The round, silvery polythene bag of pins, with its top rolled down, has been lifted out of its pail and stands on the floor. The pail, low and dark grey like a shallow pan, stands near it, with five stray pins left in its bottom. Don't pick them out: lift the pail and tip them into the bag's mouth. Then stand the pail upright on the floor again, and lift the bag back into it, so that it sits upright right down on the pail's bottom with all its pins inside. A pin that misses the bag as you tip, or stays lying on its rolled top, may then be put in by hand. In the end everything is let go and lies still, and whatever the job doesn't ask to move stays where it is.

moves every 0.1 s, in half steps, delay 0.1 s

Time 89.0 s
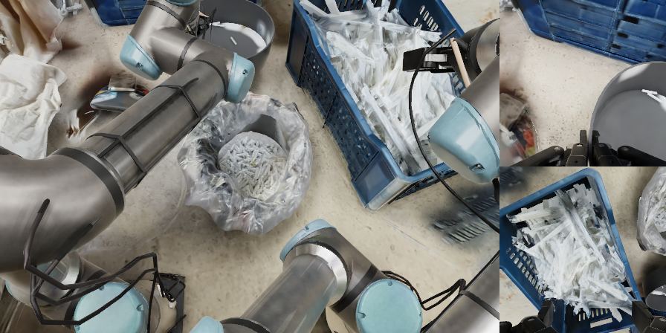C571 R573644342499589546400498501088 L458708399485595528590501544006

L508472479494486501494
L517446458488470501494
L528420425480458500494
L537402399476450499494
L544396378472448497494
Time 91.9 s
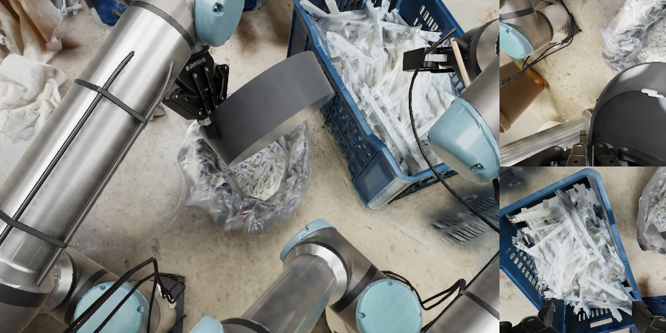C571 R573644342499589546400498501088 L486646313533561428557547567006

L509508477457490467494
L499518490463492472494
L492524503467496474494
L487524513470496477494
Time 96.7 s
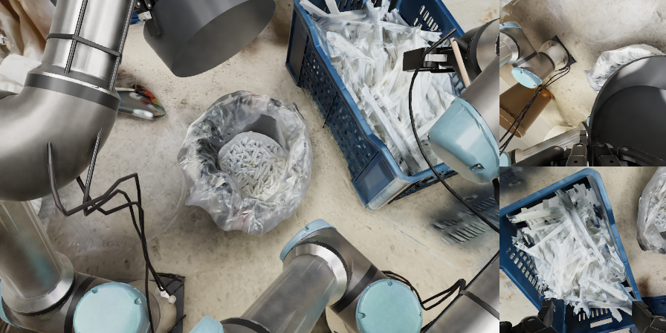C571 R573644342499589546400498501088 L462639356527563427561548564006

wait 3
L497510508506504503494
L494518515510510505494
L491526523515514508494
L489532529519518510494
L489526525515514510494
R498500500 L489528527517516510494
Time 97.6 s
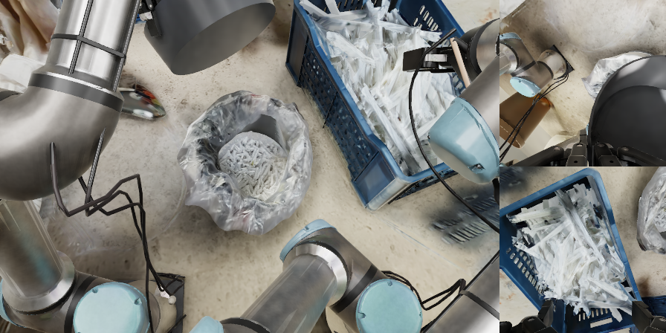C571 R573644342499589546400498501088 L461642358521568430563546563006

R496502500 L489528527517516510494
R492502497 L489532529519518510494
R490504497 L489534531521520510494
R492502497 L489526525517516508494
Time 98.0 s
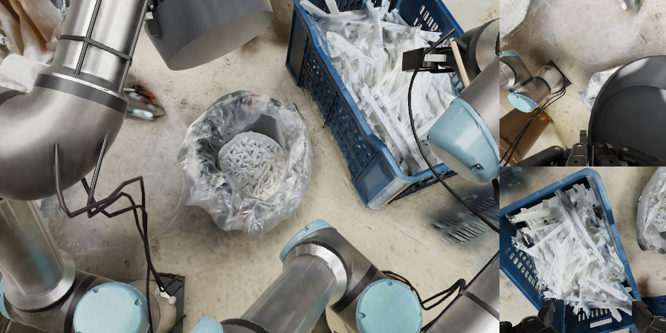C571 R573644342499589546400498501088 L460646362513573433565544561006

R488504497498500500500 L489526525519516508494
R486506496 L489528527519518506494
R482506496496500500500 L489530529521518506494
R480508496494500501500 L487532531523520509494
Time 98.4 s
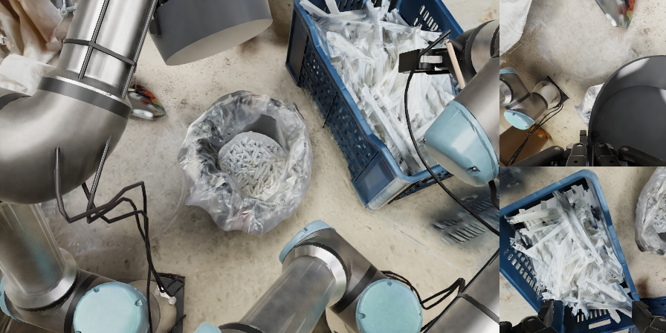C571 R571644342499589545400498501088 L459650365506579438568542560006

R484506496 L489526525517516506494
R482508496 L489526525519516506494
R481508494496502502500 L489526525519516506494
R477508493 L489530527521518506494
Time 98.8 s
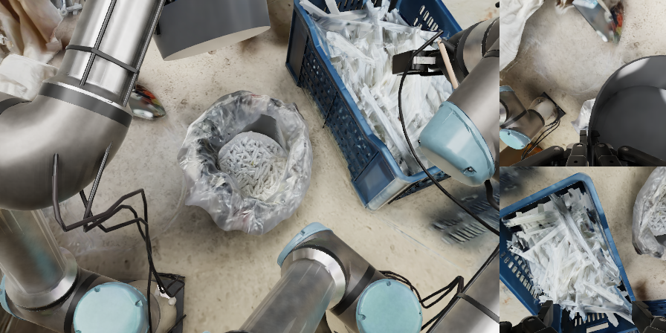C571 R569645341498590543400497501088 L458654368500583444571539558006

R475510493494502499500 L489532531523520507494
R479508494 L491526525518516504494
R479508494 L491526525520516504494
R477510493496500500500 L489526525520516504494
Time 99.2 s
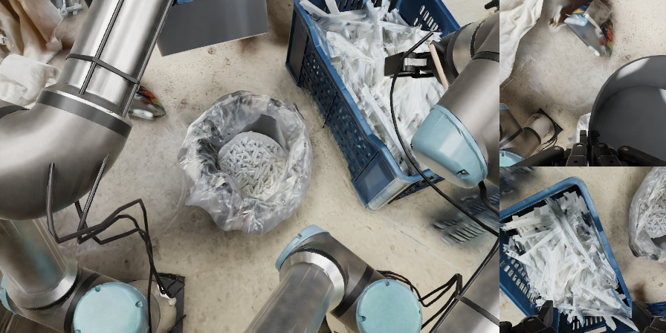C571 R566646341499591541400498502088 L456658371494587452575536556006

R475512493496500502500 L489530529522516504494
R473514493494500501500 L489532531524518505494
R477510493 L491526525520514504494
R475512493 L491526525520514502494
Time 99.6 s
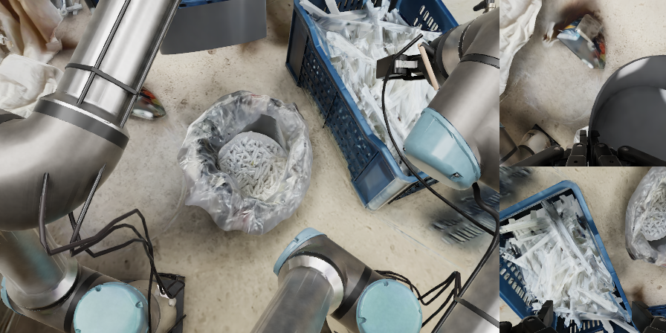C571 R563647340498592540400497502088 L455662374489591460578533553006

R475514493494500501500 L491526525520516502494
R471516493494500501500 L489530529522516502494
R469516491494500501500 L489532531524518503494
R475514493494502501500 L491524525520514502494
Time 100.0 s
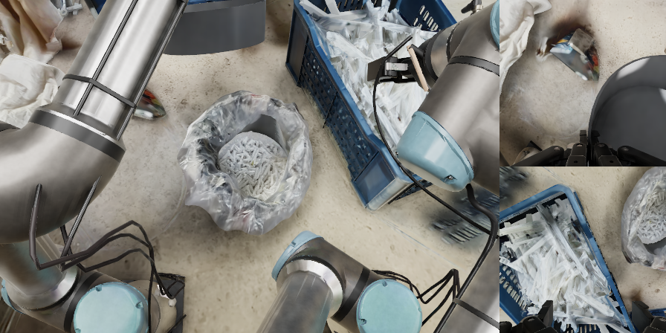C571 R560649339498593538400497502088 L454665377486594468581529551006

R475516493494502501500 L491526525520514502494
R473516493494502501500 L491526525522514500494
R471518491492500501500 L489530529524514501494
R469520491492500501500 L489532531524516501494
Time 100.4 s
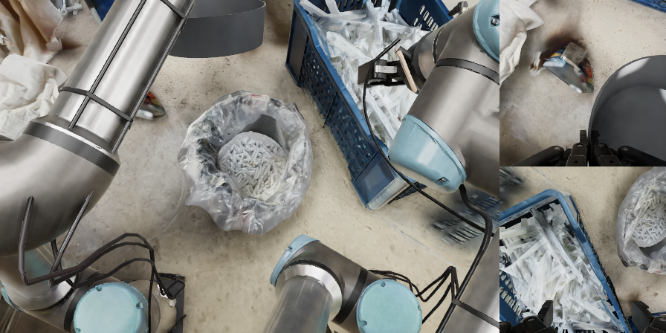C571 R557650338498593536400497503088 L453669380484596477584526548006

R475516493494500499500 L491524525520512500494
R473518493494500501500 L491524525520512500494
R471520493494500501500 L491526525520512500494
R469522493494502501500 L491528529522514498494
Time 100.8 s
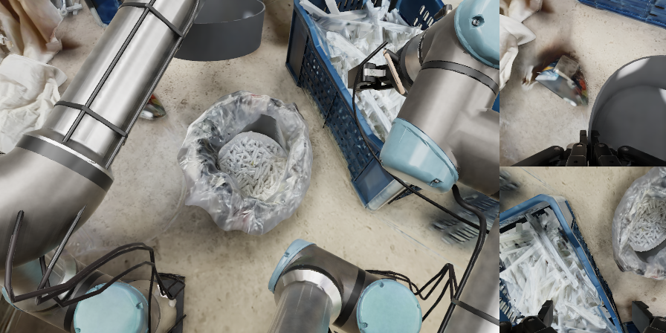C571 R553652337498594533400497503088 L452673384483597486586522545006

R467522490492502501500 L491532531524516499494
R475518493494502499500 L491524525520512498494
R475520493494500499500 L491526525520512498494
R473522493494500499500 L491526525520512498494
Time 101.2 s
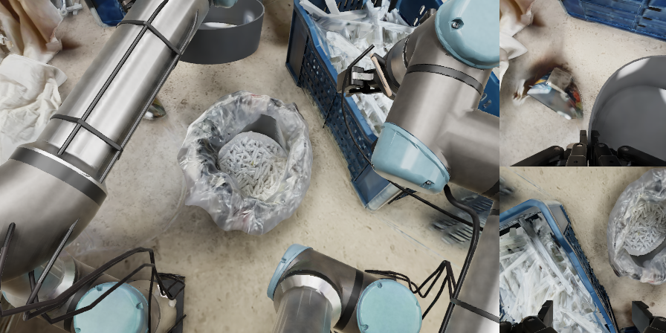C571 R550655336498595530400496504088 L451677387483598495589518542006

R471524493494500501500 L491528529522514498494
R467526492492500501500 L491530531522514498494
R475520493494500501500 L491524525518512498494
R475522493494502501500 L491524525518512498494
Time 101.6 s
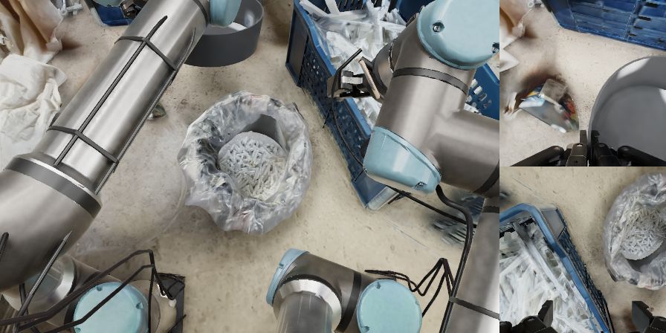C571 R546657335497596528400496504088 L450681390483598504591514538006

R473524493494502501500 L491526525520512498494
R471526493492502501500 L489528527521512496494
R469528493492502501500 L489532529523512496494
R477524493494500501500 L489524523519510496494
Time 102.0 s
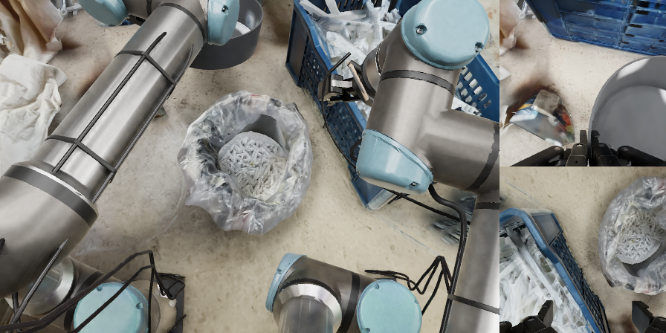C571 R543660334497597525400496505088 L449685393485598513593510534006

R477524493494500499500 L489524525519510496494
R477526493494500499500 L489526525519512496494
R473530493492500501500 L489528527519512496494
R471532493492500501500 L489532529521514496494
